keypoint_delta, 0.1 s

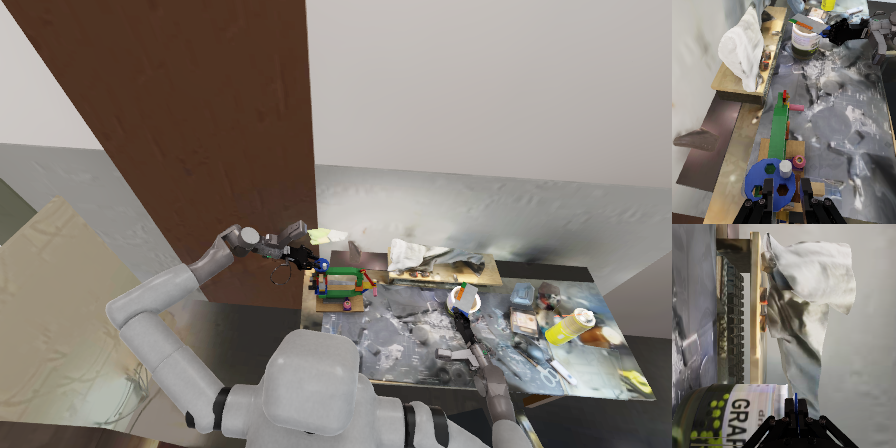R 480 1063 491, -20 1 98, -1 -100 1, 2. L -52 872 578, 81 58 9, 11 0 -99, 24. Camera 1193, 2 76 65, 100 -2 0

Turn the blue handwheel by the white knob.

R500504500500496500500505500 L500500500500500496500500504
